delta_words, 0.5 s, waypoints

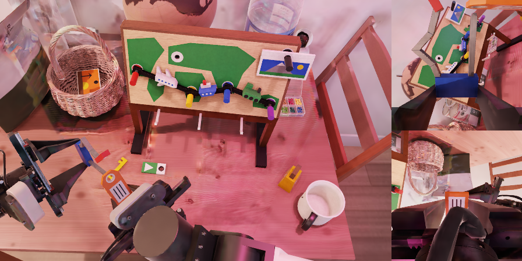R -103 538 194, -64 46 62, -69 1 -72, 34. L -193 536 274, 75 12 65, 26 85 -46, 48. Camera 849, 3 85 52, 100 -3 0

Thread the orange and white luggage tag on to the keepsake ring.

R left 7 down 2 away 7 tipleft 1 close 34 L right 0 close 42
